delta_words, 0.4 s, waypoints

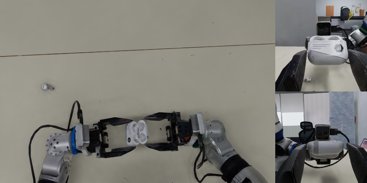R 24 792 140, -90 -43 -8, -9 1 100, 52. L -18 804 135, 95 -28 10, 11 0 -99, 54. Camera 940, 0 96 28, 100 0 0

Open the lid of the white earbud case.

R up 2 near 4 tipleft 3 close 23 L right 5 up 5 near 1 cw 2 tipright 3 close 41
